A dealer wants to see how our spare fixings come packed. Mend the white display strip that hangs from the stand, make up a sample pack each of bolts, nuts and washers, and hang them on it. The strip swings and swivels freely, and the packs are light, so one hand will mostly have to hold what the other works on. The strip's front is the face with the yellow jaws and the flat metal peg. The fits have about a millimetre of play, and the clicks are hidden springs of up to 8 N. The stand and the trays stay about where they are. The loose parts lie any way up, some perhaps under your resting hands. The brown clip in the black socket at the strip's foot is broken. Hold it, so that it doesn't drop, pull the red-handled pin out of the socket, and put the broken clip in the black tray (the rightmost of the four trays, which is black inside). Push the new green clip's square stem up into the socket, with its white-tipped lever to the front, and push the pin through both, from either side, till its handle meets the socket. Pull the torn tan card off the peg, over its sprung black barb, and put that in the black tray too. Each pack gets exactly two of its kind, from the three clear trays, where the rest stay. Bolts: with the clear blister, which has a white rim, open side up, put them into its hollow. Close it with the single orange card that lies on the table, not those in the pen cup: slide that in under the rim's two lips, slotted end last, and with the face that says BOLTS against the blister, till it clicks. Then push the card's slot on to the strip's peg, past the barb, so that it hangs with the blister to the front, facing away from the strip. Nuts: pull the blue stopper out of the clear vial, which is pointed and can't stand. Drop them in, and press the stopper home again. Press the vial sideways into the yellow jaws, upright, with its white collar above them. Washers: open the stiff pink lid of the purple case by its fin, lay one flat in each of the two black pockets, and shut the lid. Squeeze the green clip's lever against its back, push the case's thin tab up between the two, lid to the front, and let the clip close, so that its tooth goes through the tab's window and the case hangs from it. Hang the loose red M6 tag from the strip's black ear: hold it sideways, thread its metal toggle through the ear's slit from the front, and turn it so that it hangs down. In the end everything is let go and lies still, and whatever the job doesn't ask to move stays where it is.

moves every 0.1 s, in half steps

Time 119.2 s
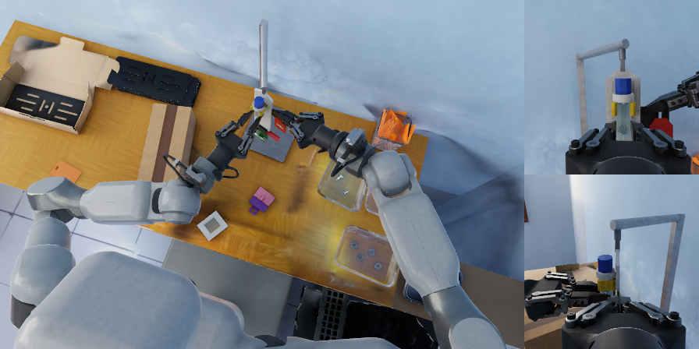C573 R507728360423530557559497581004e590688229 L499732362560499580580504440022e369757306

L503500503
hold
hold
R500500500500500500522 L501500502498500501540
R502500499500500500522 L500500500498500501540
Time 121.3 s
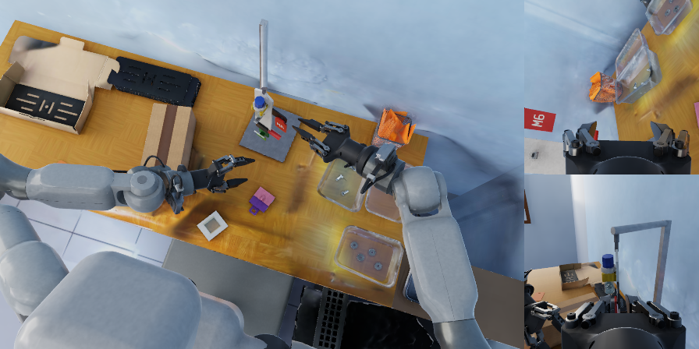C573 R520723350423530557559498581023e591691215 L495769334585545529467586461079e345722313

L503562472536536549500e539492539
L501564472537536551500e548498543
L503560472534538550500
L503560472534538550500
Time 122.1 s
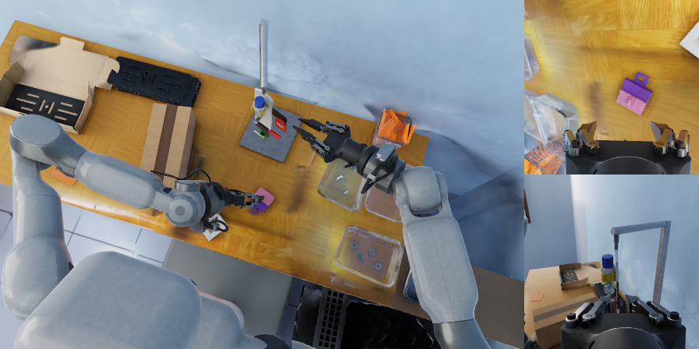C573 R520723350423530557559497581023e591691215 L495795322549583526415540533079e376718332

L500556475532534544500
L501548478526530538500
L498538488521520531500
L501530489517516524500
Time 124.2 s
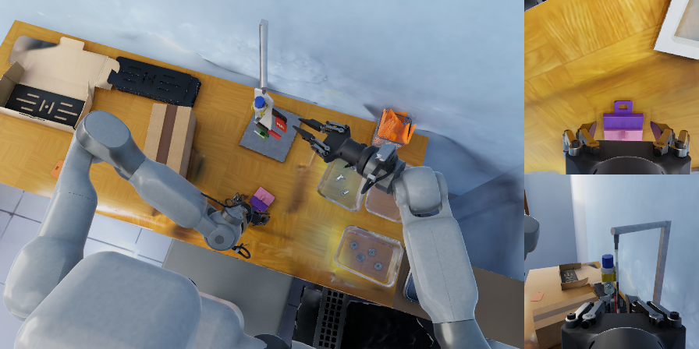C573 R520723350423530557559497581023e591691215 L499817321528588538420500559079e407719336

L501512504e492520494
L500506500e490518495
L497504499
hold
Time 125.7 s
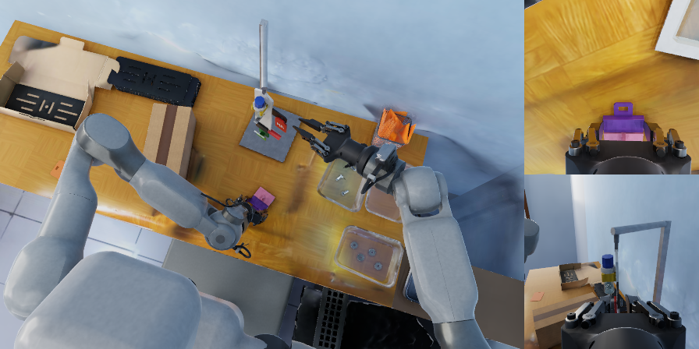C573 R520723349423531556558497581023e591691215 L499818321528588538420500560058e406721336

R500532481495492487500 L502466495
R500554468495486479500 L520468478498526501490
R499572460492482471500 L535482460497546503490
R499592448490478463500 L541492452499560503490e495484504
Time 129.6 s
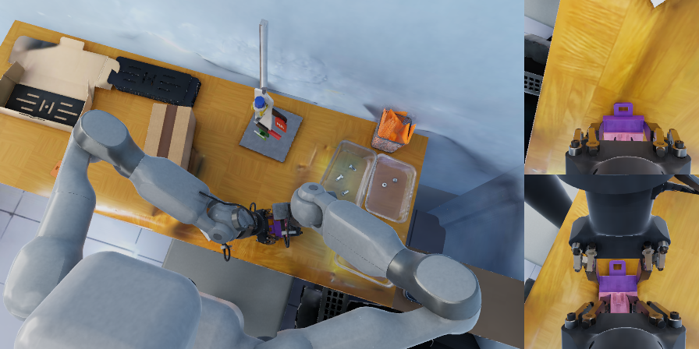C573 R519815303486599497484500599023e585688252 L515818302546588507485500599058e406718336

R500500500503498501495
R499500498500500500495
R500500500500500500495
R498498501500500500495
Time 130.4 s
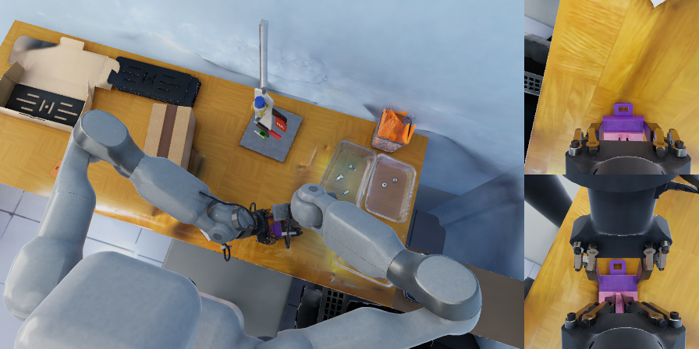C573 R519815303486599498483500599010e585688251 L515818302546588507485500599058e406718336

R500498500501500502495
R500498500500502500495
R500500500500502500495
R500500500500500500495
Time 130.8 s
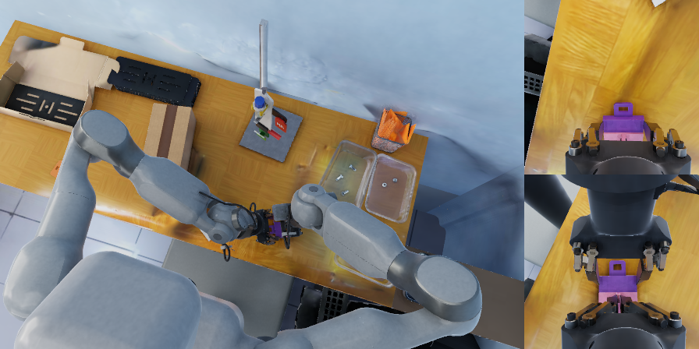C573 R519815303485599498484500599006e585688251 L515818302546588507485500599058e406718336

hold
R501496502499500504508
R503494501497500510500
R507488502497500516500
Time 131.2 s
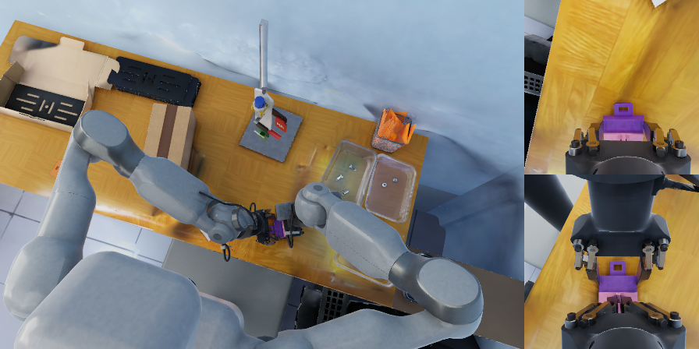C573 R519814302481598496483500599006e586688249 L515818302546588507485500599058e406718336

R510484503497502522500
R515482506496504527500
R521482505495504529500
R525488506496502531500 L499504503
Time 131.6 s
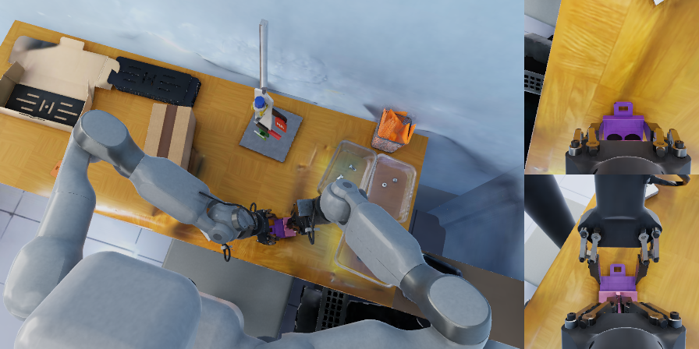C573 R520811303462592493482500598006e588690242 L515818302547588507485500599058e406718336

R530492509496504531500 L496504501
R534498507495504529500 L496504501
R537502508495504529500 L496504501
R537510508495504529500 L496504501
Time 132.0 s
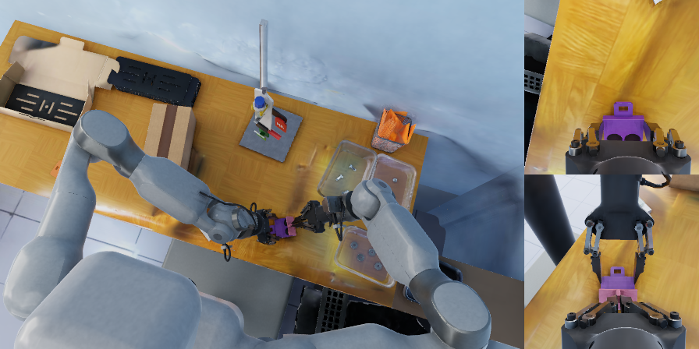C573 R523809303441580490482499598006e589694239 L515818302547588507485500599058e406718336

R539516508495504527500 L496504499
R534520505495504523500 L496502499
R527522504494502519500
R520520502494502515500
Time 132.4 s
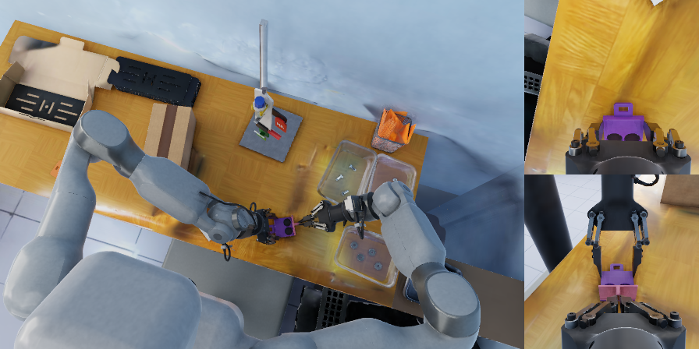C573 R528811304427568489484499599006e588699243 L515818302547588508485499599058e406718336

R517518500498500511500
R511514501499500509500
R509512501498502505500e498528501
R506506498499502496500e504516486
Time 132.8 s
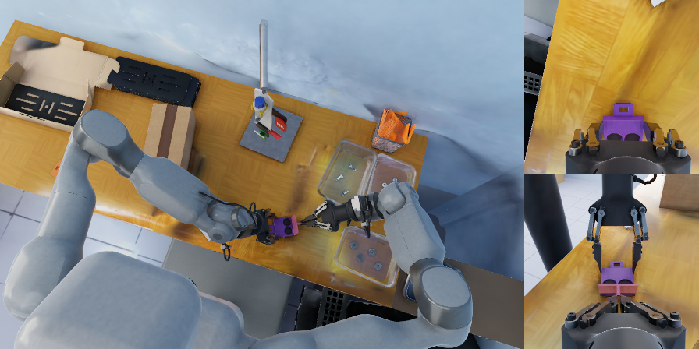C573 R529813305424564488484499599006e587703245 L515818302547588508485500599058e406718336

R501500497501502491500
R499498498500500494500
hold
hold
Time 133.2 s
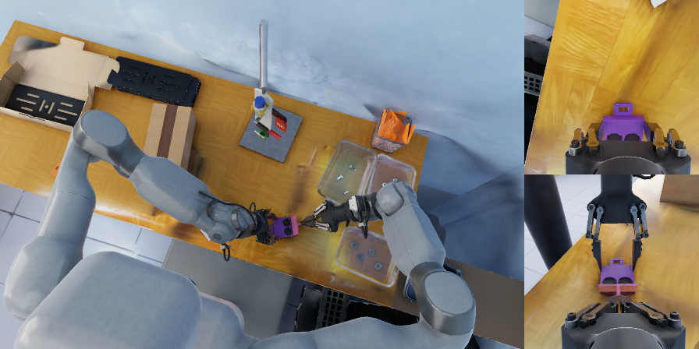C573 R529813304426567488484500599006e588703243 L515818302546588507485500599058e406718336

hold
hold
R500498500500500500529
R502496499500500500529
R509482501500500500522
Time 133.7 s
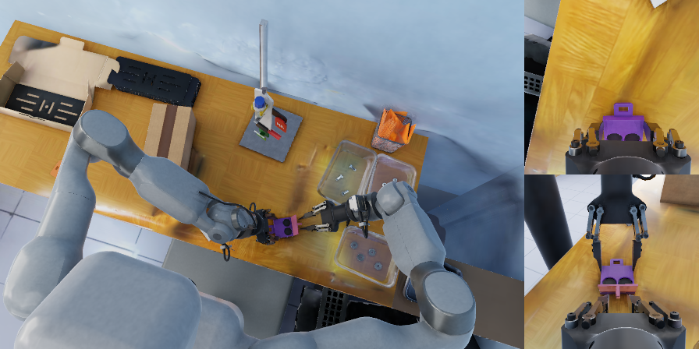C573 R529812304426567488484500599031e588702242 L515818302546588507485500599058e406718336

R516470503500500500507
R532448502502508493500
R546432497500514487500e516470425
R566416484500524475500
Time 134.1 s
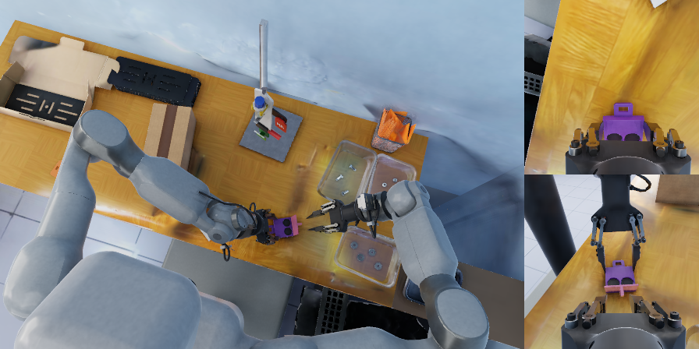C573 R537802303431572491490504599035e590698232 L515818302546588507485500599058e406718336

R583410476498534463500
R591426471498540458500
R596448471500542456500
R598488464499542454500
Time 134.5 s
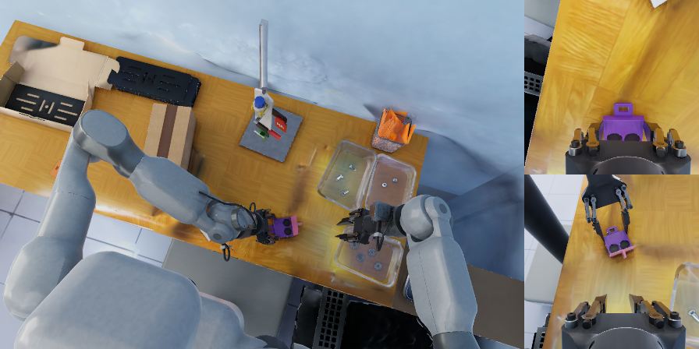C573 R556792296458591503520507598035e590696208 L515818302546588507485500599058e406718336

R596514465498542452500
R576542468498534463500
R554556477497524473500
R528562482497514486500
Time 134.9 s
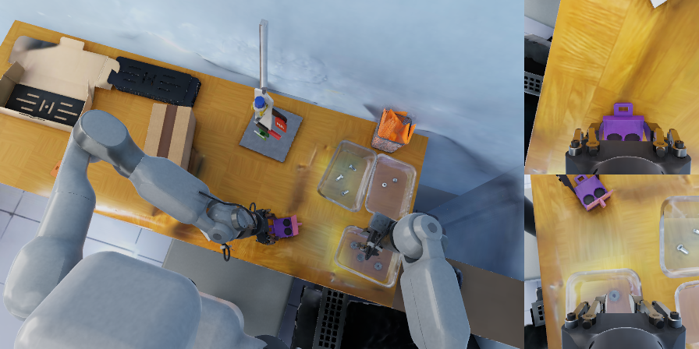C573 R571800292482598508542500591035e588699198 L515818302546588507485500599058e406718336

R508560487498506494500
R499546492
R500534494
R501522497
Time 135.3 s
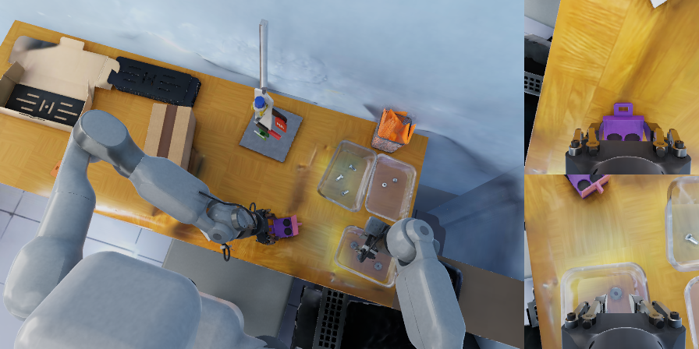C573 R572808291484598508544500590035e588698199 L515818302546588507485500599058e406718336

R499514498
R499508498
R499504498
hold
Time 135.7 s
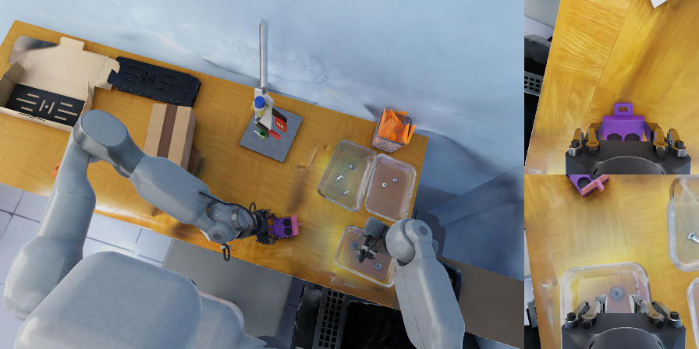C573 R572809290484598508544500590035e589698200 L515818302546588507485500599058e406718336

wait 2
R500514500
R499524498
R499534496
R497536497
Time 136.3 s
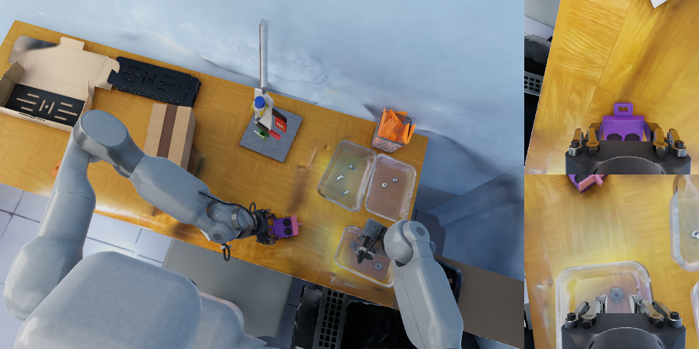C573 R572814290484598508544500590035e589698202 L515818302546588507485500599058e406718336

R499530496
R499522496
R499514498
R499508498
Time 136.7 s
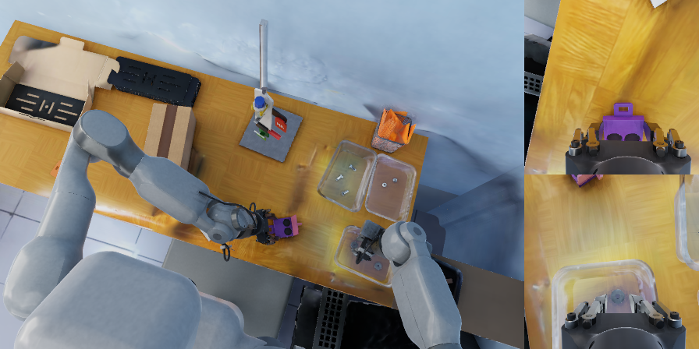C573 R571818290484598508544500590035e590698204 L515818302546588507485500599058e406718336

R499506498
R499504498
R499504498
R499504498
R499504498
R499504498
R501504497
R501504497
R501504497
R501504497
R501504496
R501504496
R499504498
R499504498500500500465
R501504497500500500465
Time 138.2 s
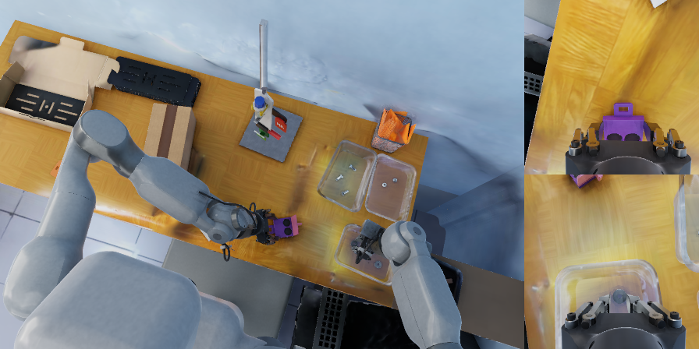C573 R571818291484598508544500590022e590697204 L515818302546588507485500599058e406718336

R501504496497500499476
R501504496497500499482
R501504497500500500482
R501504496500500500482
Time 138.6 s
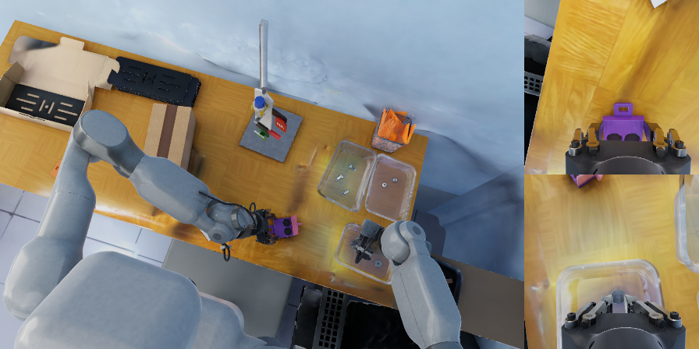C573 R571818291484598508544500590019e590698204 L515818302546588507485500599058e406718336

R502486495
R502468495
R501438502
R499416509502498499490
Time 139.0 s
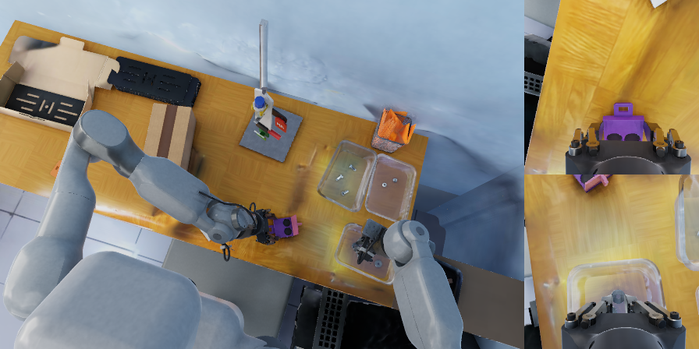C573 R571810289484599506543502590019e589698202 L515818302546588507485500599058e406718336

R460420524504486501490
R424434537504474501490
R393464539502462499490
R384486544502458499490
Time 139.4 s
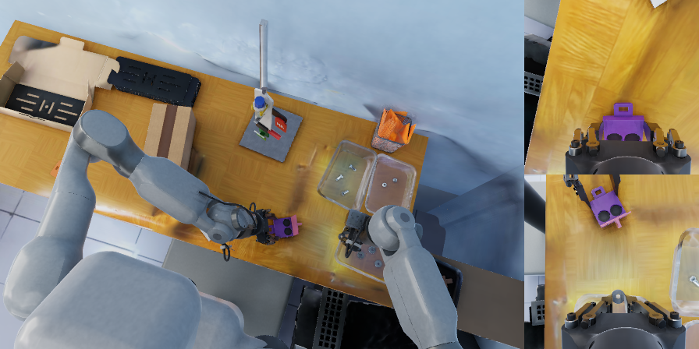C573 R556800295483598505526500597019e590696207 L515818302546588507485500599058e406718336

R376498540500458500490
R376502539500458500490
R376506539500458500490
R378508538500458500490
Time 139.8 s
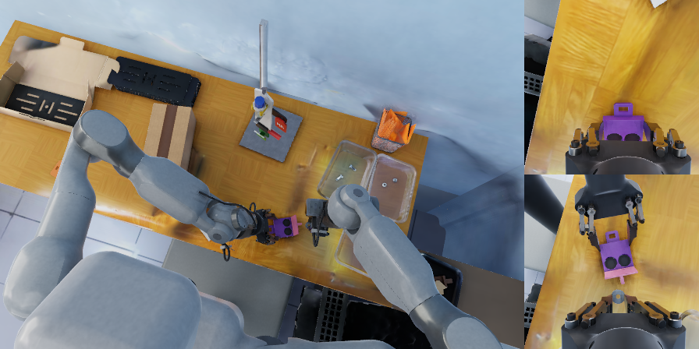C573 R532801303482598500499500600019e590692229 L515818302546588507485500599058e406718336

R402530528500466500490
R427548521500474500490
R464558506498488501490
R487556500
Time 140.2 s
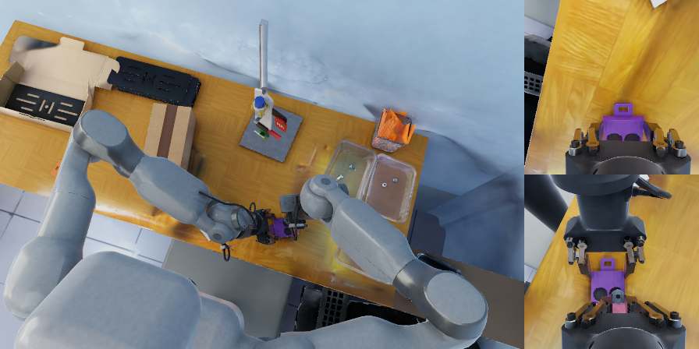C573 R520809307481598498485499599019e587692245 L515818302546588507485500599058e406718336

R501546496
R501534496
R499520498
R500512500
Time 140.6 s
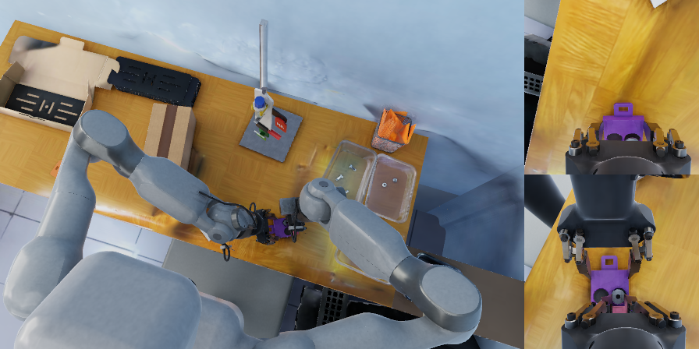C573 R520815306481598497485500599019e587695247 L515818302546588507485500599058e406718336

R501506502
hold
hold
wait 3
R500498500500498500514
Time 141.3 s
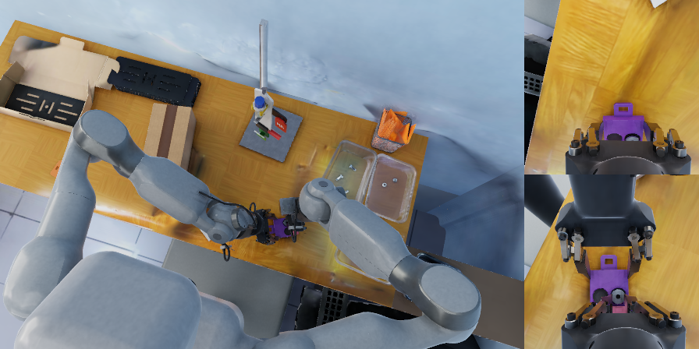C573 R520816306481598497485500599019e587695247 L515818302546588507485500599058e406718336

R500498500500500500510
R500482500500500500508
R500466500
R508440499499504498500
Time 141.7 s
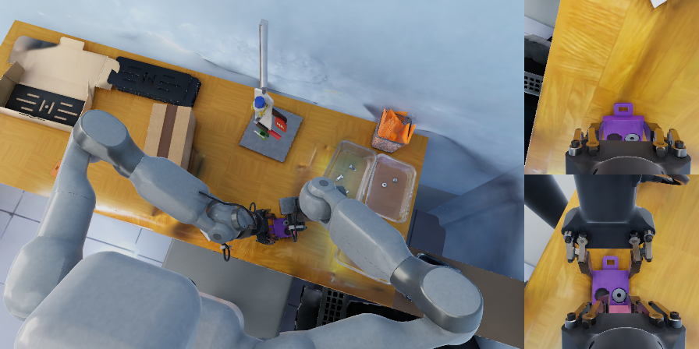C573 R521812305482598496484501599027e587693245 L515818302546588507485500599058e406718336

R518424498501506497500
R558438484502518495500
R595460467499530492500
R613480455497536491500
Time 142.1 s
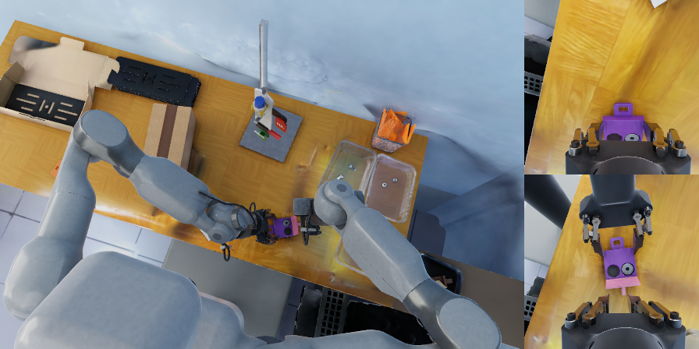C573 R534802301486599498498502600027e590691232 L515818302546588507485500599058e406718336

R613488455499536492500
R613492453499536492500
R614494450499538490500
R613494453499538490500
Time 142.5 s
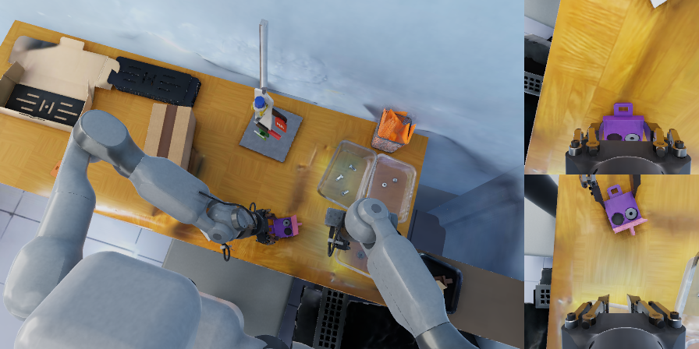C573 R556801292494600499522503598027e590694212 L515818302546588507485500599058e406718336

R613494453499538492500
R598502460499534492500
R585510464500528494500
R549528477499516498500
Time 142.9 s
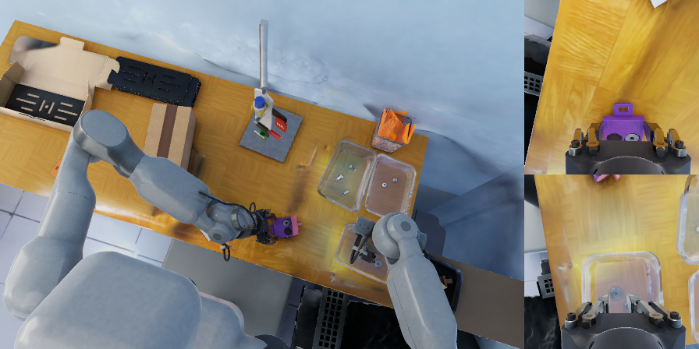C573 R574802285499600499541501591027e588698199 L515818302546588507485500599058e406718336

R525542487500510500500
R506538492
R500530494
R497518497
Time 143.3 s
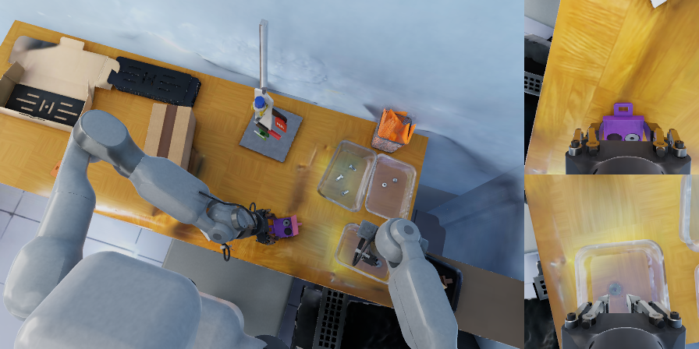C573 R577809283499600499544501590027e589698199 L515818302546588507485500599058e406718336

R497512497
R497504499
hold
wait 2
R497512499
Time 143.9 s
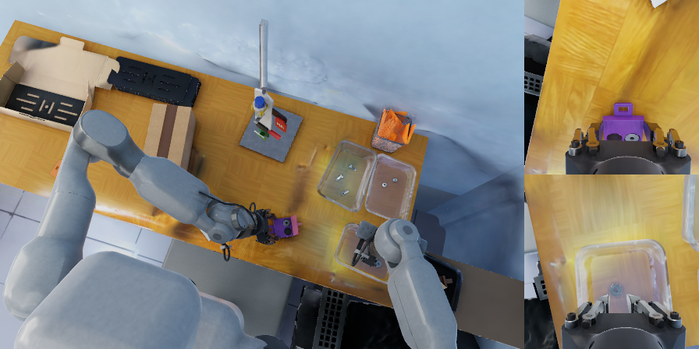C573 R576810283499600499544501590027e589698200 L515818302546588507485500599058e406718336

R497524497
R498534494
R498536494
R498528494
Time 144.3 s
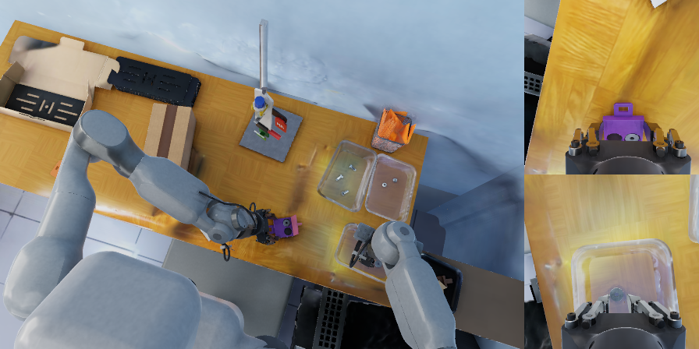C573 R576816283499600499544501590027e589697202 L515818302546588507485500599058e406718336

R499522496
R499514498
R499508498
R499504498
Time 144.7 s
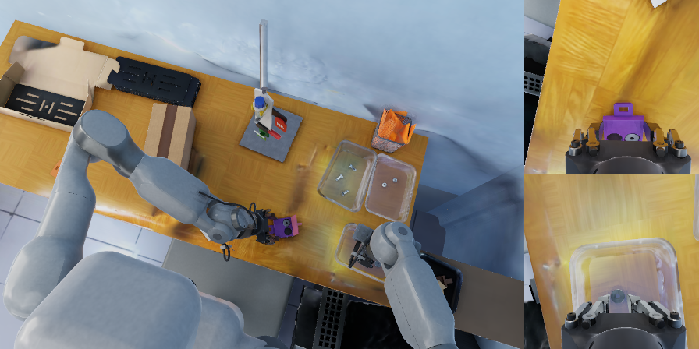C573 R576818283499600499544501590027e590697204 L515818302546588507485500599058e406718336

hold
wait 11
R499504498497500499473
R499504498497500499473
R499502498498500501482
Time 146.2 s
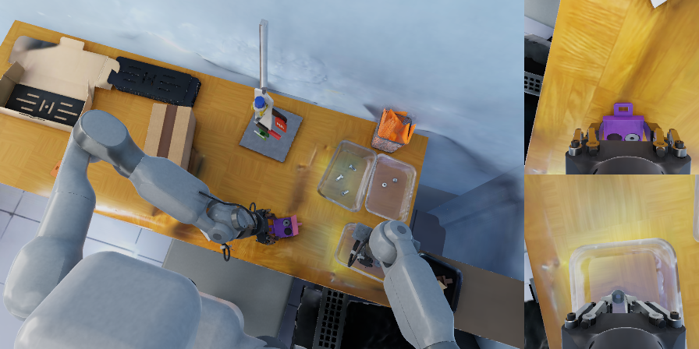C573 R576818283499600499543501590019e590697205 L515818302546588507485500599058e406718336

R499502496500500500482
R501502496500500500482
R501484496
R501466496
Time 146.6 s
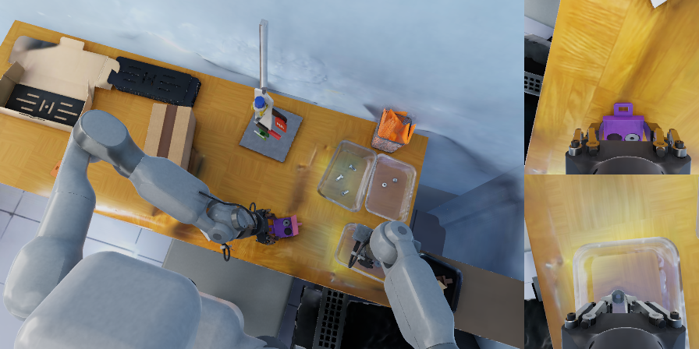C573 R576816282499600497543503590019e589697204 L515818302546588507485500599058e406718336

R498434505
R497414510
R454422526504486501490
R414438538504472501490
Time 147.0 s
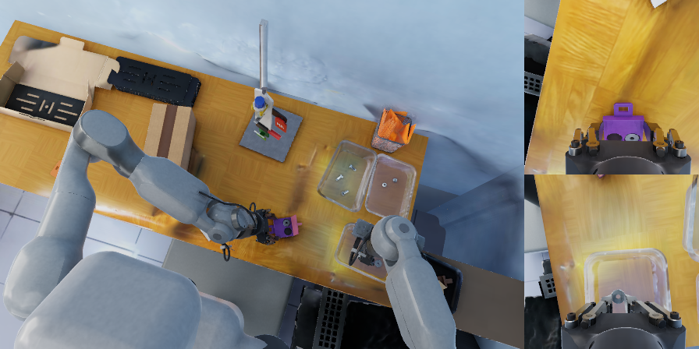C573 R570803284499600498538503592019e589697201 L515818302546588507485500599058e406718336

R381468541503462501490
R376488545503460501490
R372500540500458500490
R371502538500458500490
